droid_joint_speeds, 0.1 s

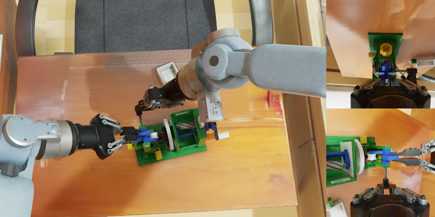R joints 15 59 -87 83 -42 24 -8, 427 34 102, 0 59 -81, -13 80 58, 12. L joints 63 -75 -25 -96 -158 -9 -75, 362 33 115, 16 -78 -61, 98 20 0, 8. Camera 102 -2 1099, 31 -2 -95, -5 -100 0

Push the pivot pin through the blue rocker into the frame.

[0.00, -0.02, -0.01, 0.03, 0.00, -0.01, -0.01, 1.00, 0.00, 0.00, 0.00, 0.00, 0.00, 0.00, 0.00, 1.00]
